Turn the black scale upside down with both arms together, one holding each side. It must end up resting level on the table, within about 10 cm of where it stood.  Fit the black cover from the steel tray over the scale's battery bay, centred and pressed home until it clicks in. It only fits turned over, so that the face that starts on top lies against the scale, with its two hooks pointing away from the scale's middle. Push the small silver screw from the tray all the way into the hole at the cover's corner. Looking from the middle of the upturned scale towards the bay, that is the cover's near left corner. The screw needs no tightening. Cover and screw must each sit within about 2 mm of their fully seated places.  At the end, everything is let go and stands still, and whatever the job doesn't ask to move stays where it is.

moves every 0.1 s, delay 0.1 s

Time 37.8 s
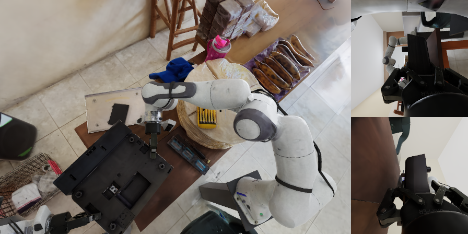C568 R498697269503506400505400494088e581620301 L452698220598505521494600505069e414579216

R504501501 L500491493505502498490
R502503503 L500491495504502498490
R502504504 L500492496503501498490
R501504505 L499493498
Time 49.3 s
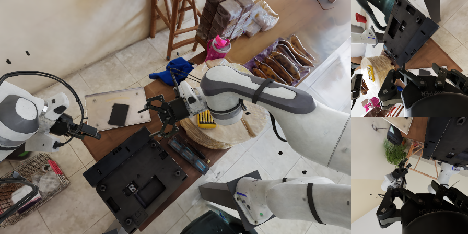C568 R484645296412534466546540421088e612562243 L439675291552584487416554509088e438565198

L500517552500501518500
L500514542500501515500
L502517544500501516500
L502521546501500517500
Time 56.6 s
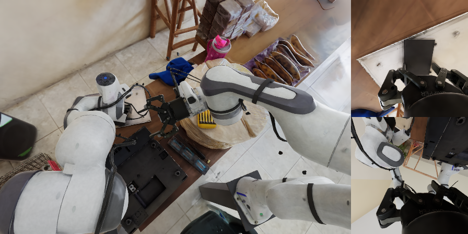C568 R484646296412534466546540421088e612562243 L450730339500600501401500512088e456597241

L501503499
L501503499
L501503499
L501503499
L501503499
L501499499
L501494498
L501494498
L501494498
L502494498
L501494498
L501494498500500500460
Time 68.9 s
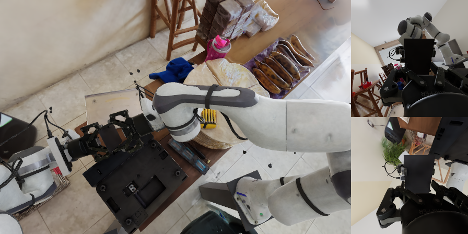C568 R454655284412535467545540421088e599570264 L462660290591469528539542418077e422578219

hold
hold
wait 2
R500500501499500500476
R500500501499500500476
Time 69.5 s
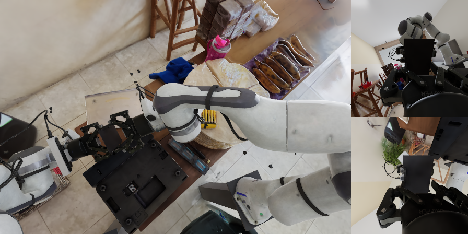C568 R455655284412535467546540421088e599570263 L462660290591469528539542418077e422578219

R500500501499500500476
R500500501499500500487
R500500501499500500487
R500500501499500500487
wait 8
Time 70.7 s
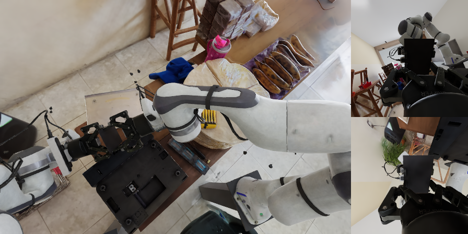C568 R455655284412535467546540421077e599570263 L462660290591469528539542418077e422578219

L500500500500500501514
L500500500500500501511
L500500500500500501511
L500500500500500501507
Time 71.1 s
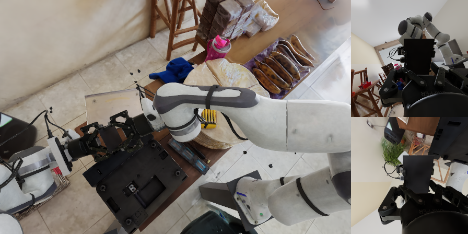C568 R455655285412535467546539420077e599570263 L462660290591469528539542418084e422578219

R499500498
R499500497
R499500497
R499500497
R499500497
R499500497
R499500497
R499501498
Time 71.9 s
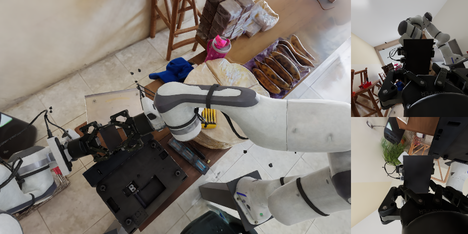C568 R455655285412535467546539420077e600570263 L462660291591469528539542418088e422578219

hold
L497501498
L493502497
L486504494
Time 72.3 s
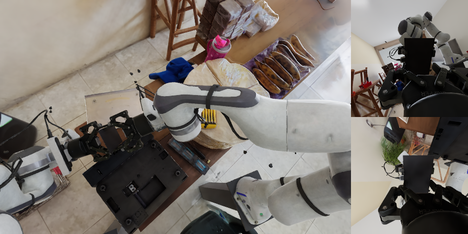C568 R455655284412535467546540421077e599570263 L462660291591470528539542418088e422578219

L480506492
R503502503503501492490 L474508491505504502500
R507503505506501484490 L470509491511507503500
R509503505507502477490 L473508494516510504500
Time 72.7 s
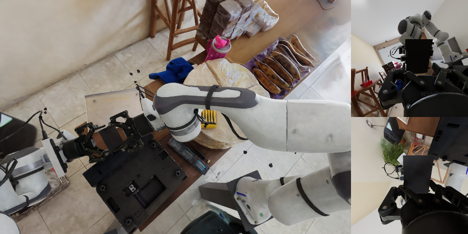C568 R456657284414538466548540422077e599570263 L457661289592472527538545419088e421578219

R509497505508504475490 L477508497519513505500
R509495504509505475490 L483509500521515505500
R510497503509505476490 L486509502522516505500
R511500501509505476490 L488509503522516504460
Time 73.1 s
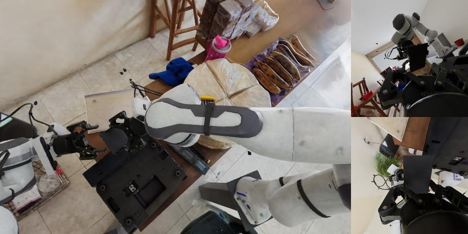C568 R459660284427562471558533426077e599568259 L451661288597477513525562426088e418581221

R512504500508506476490 L490509503522517504460
R513507498508506476490 L492509504522518504460
R513508495508505476490 L493509505522518504460
R514509492507504475490 L493509506522518503467
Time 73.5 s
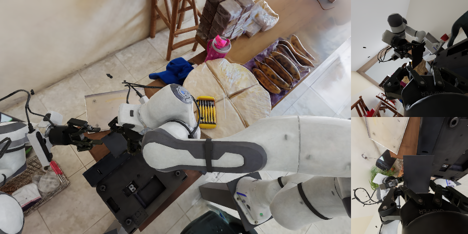C568 R463663282445581480564525428077e599568255 L449662290599485495509579439050e417585225

R515508491507504475490 L493509506522518503472
R515509490507505475490 L493509506522519503486
R514511488508505475490 L493509507522519502500
R513514486508505475490 L494509508521519502500
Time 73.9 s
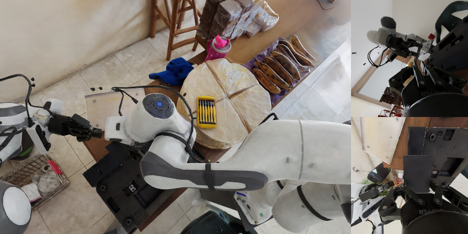C568 R469667277469594489569515429077e597568253 L448662292597496477494591459019e417588228

R511516484508505474490 L494510509521519502500
R512519480506504479490 L494510508519519501500
R512522477505504484490 L494510508518518500500
R512520480503504489490 L495510506514516499500
